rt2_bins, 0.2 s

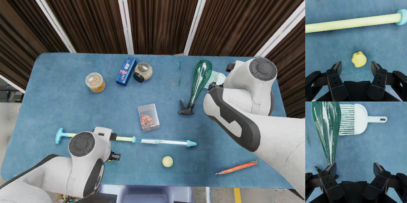R 583 -297 162, 20 -5 -98, -28 -96 -1, 76. L 281 181 54, -4 1 -100, -8 -100 -1, 60. Camera 250 -14 865, 36 2 -93, 10 -100 1

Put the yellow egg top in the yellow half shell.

0 128 128 128 128 128 128 26 127 128 123 129 128 127 75
